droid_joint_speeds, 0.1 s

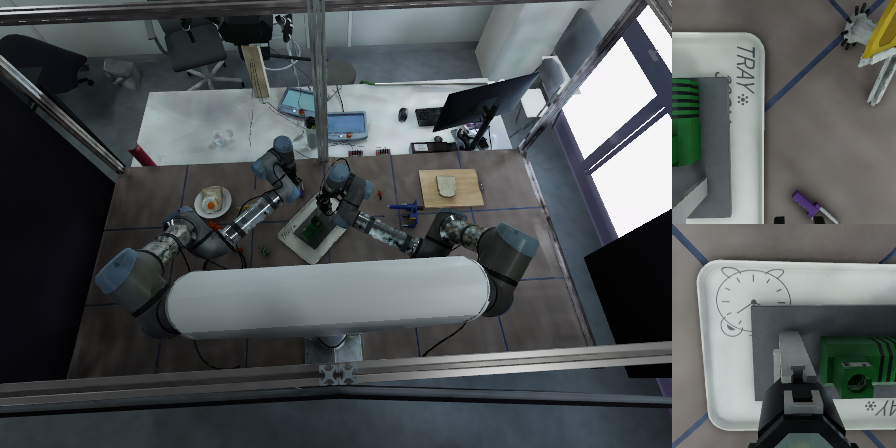R joints 43 -34 76 -80 117 196, 607 -1 210, 14 22 -96, -74 67 5, 60. L joints -55 -149 -68 -84 -126 -184, 693 156 234, 0 1 -100, 67 74 0, 21. Camera -192 -6 1651, 42 -3 -91, -7 -100 0

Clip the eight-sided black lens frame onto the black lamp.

[0.04, 0.24, -0.20, -0.49, 0.12, -0.21, 0.77, 0.00, 0.00, 0.00, 0.00, 0.00, 0.00, 0.77]
